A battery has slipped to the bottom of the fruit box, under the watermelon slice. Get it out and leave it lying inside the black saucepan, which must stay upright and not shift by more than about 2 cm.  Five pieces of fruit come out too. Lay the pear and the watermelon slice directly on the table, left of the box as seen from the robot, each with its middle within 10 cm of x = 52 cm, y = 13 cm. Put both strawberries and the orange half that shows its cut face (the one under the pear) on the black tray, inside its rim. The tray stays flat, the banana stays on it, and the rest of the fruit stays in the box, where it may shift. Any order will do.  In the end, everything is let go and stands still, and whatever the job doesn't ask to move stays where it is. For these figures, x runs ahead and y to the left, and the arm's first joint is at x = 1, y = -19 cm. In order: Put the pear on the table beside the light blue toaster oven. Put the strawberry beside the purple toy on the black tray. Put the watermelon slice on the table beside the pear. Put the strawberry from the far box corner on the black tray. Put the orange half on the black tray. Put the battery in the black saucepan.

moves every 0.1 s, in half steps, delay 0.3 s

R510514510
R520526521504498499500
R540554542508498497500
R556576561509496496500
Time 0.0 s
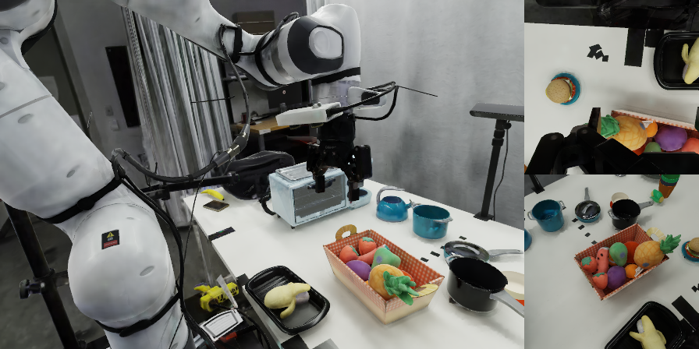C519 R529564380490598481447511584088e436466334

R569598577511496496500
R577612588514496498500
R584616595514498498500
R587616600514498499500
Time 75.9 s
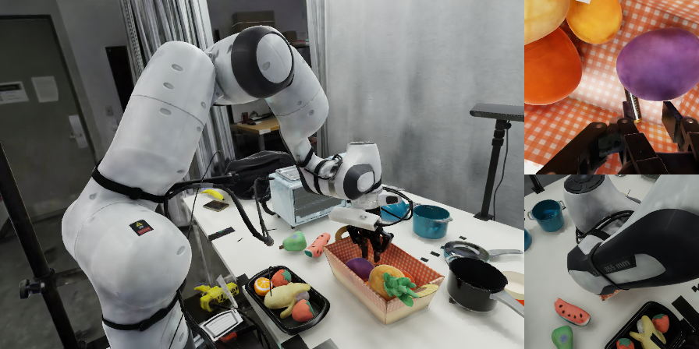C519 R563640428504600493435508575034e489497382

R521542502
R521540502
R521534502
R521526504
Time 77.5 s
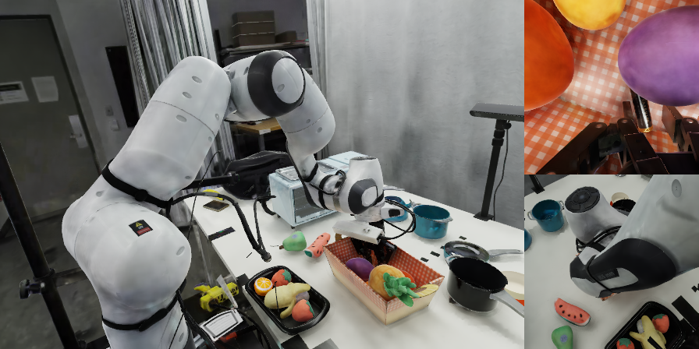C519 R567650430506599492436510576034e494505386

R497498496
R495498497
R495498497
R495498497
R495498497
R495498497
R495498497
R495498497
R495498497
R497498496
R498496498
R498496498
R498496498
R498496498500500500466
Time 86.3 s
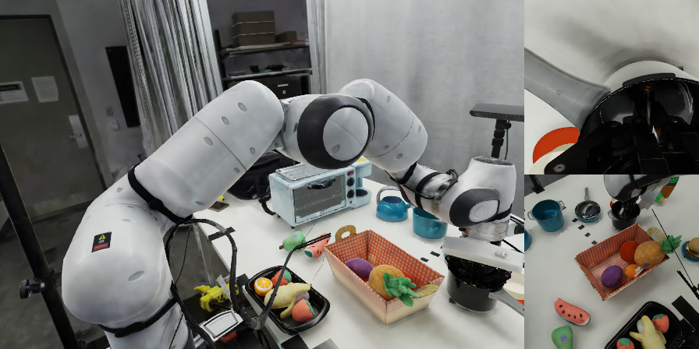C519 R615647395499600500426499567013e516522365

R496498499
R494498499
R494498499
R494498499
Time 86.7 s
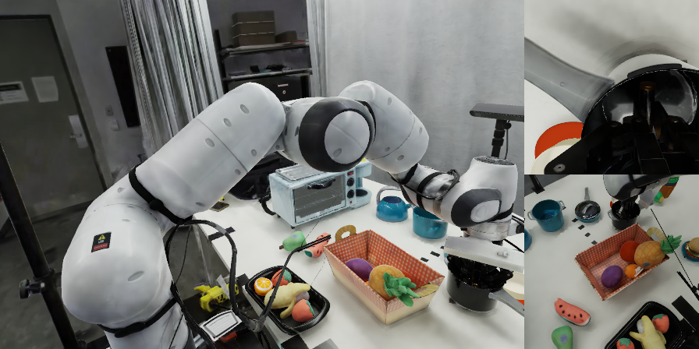C519 R616647396500600501426499567013e516523365

R493498497
R493498497
R493498497
R493498497
R493498497
R493498497
R495498497
R496498499
R496496499
R498496498
R498496498
R498496500
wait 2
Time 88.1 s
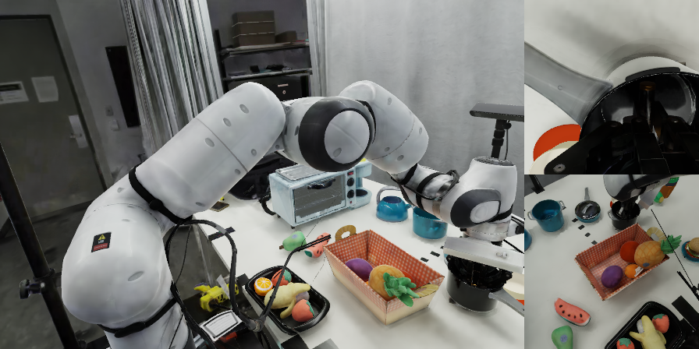C519 R616647395499600501426499567013e516523365

R500500500498500500514
R500500500498500500511
R500500500498500500511
R500498500
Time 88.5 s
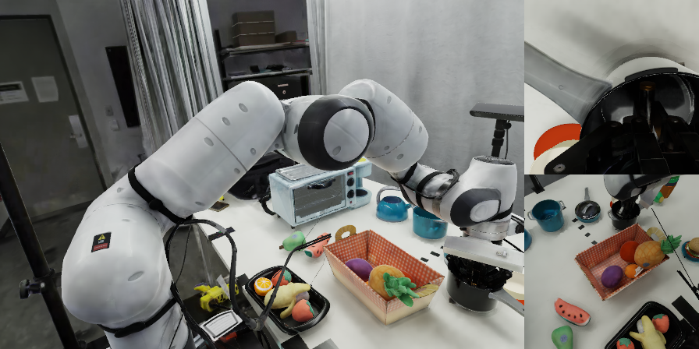C519 R616646395499600501426499567013e516523364

R502480500
R502464498
R504438497
R501418496
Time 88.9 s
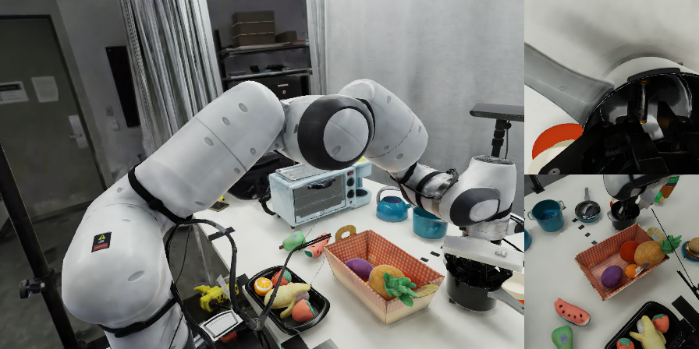C519 R615646396499600501426499567025e516522365

R499400494
R496390491
R494388489
R494392489
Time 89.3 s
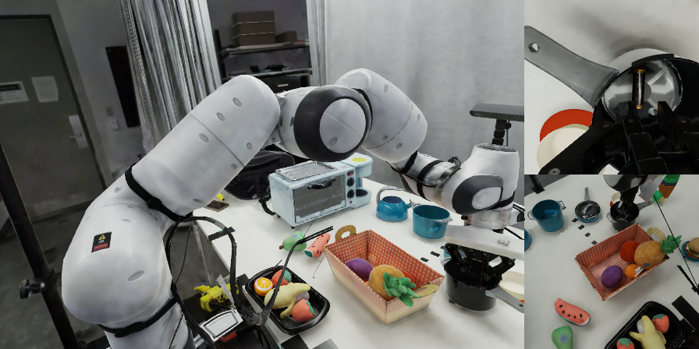C519 R616638397499600501426498567025e515518364

R494414489496500499540
R494438487496500499540
R496468487494500499540
R498492486494500499540
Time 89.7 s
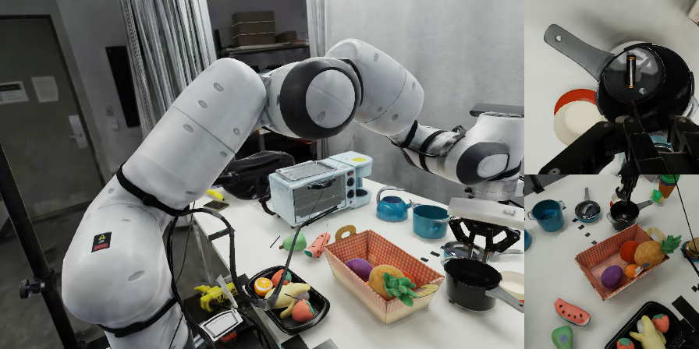C519 R616623397499600502426498567025e511510363

R502504487493500497540
R504508487493500497535
R506506489493500497527
R508502488495500497518
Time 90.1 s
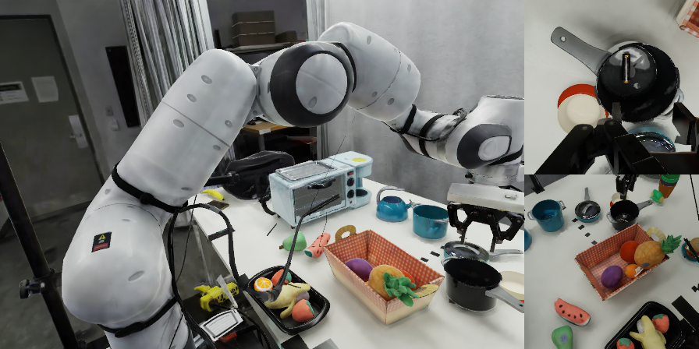C519 R615614397498600503426497567057e509505362

R509502492495500497509
R508502497
R506502499
R505502503
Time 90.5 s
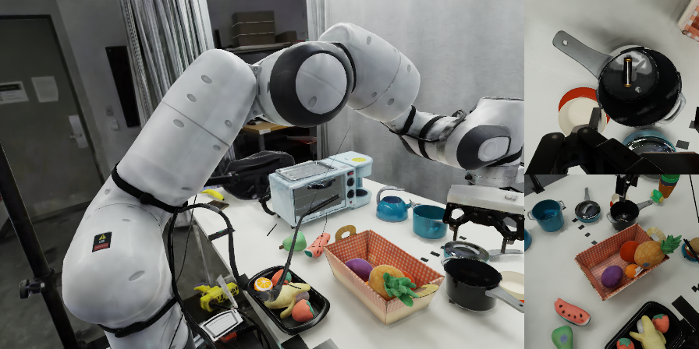C519 R615615396498600501425498566087e509505362

R505502503
R504502501
R504502501
R504502499
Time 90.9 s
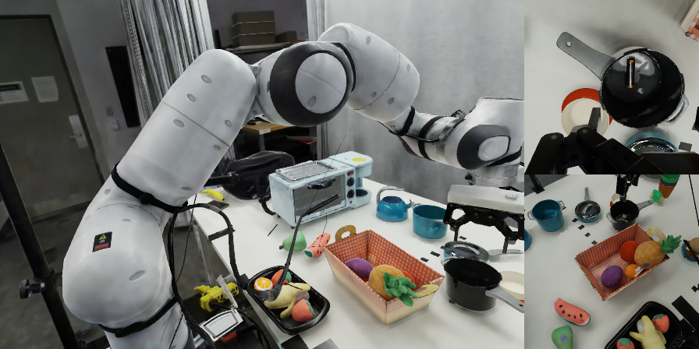C519 R615615395499600500425499566088e509505362

hold
hold
hold
hold
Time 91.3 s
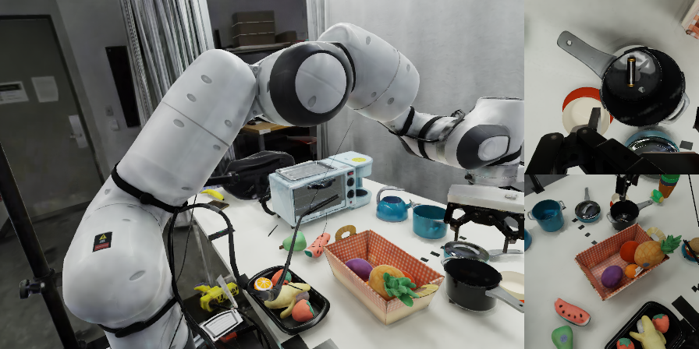C519 R615614395499600500426500567088e509505362

hold
hold
hold
hold
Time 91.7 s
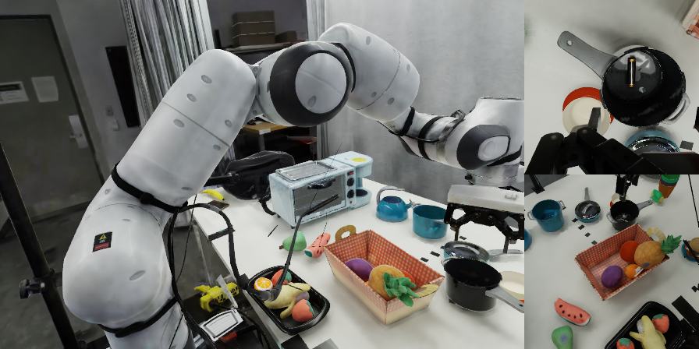C519 R615615395499600500426500567088e509505362

hold
hold
hold
hold
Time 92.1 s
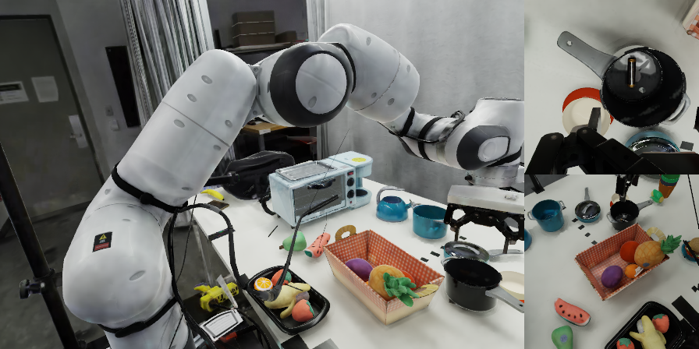C519 R615615395499600500426500567088e509506362

hold
hold
hold
hold
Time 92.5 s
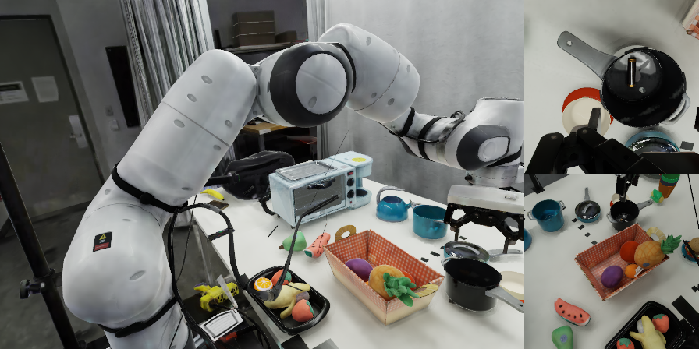C519 R615615395499600500426500567088e509506362

done
